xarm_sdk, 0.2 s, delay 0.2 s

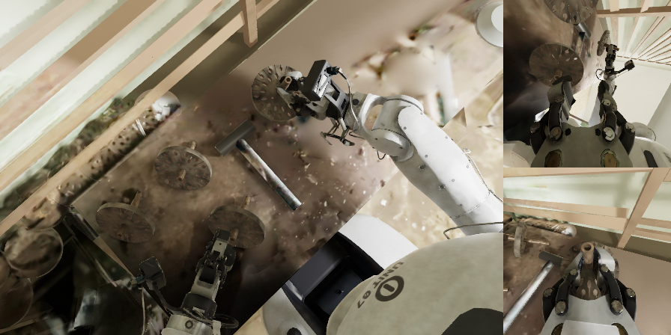R 467 -179 122, 92 36 -17, 36 -93 -2, 15. L 308 127 152, 46 -77 -45, 22 -39 89, 45. Camera 255 58 849, 17 -10 -98, -68 -73 -5
right.set_servo_cartesian([467.4, -179.3, 122.4, -174.7, -80.2, 16.1])
right.set_gripper_position(108)
left.set_servo_cartesian([308.4, 126.8, 151.8, 116.5, -0.2, 30.6])
left.set_gripper_position(316)

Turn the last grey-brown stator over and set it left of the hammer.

right.set_servo_cartesian([467.8, -150.6, 181.5, -122.2, -69.4, -30.2])
right.set_gripper_position(0)
left.set_servo_cartesian([329.7, 106.8, 179.1, 109.6, -0.4, 32.1])
left.set_gripper_position(320)
